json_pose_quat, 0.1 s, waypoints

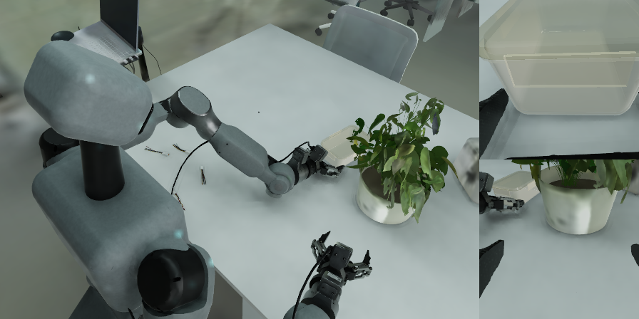R 418 -330 159, 92 25 -29, 26 -97 -1, 100. L 761 -58 12, 93 -5 -36, -6 -100 0, 99. Camera -144 -518 999, 48 50 -72, 72 -69 0
{"right": {"position": [0.418, -0.330, 0.159], "rotation": [0.082, -0.796, -0.101, -0.591], "gripper": 0.100}, "left": {"position": [0.761, -0.058, 0.012], "rotation": [0.018, 0.823, -0.022, 0.567], "gripper": 0.099}}

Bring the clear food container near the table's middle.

{"left": {"position": [0.764, -0.058, 0.012], "rotation": [0.037, 0.822, -0.049, 0.567], "gripper": 0.100}}
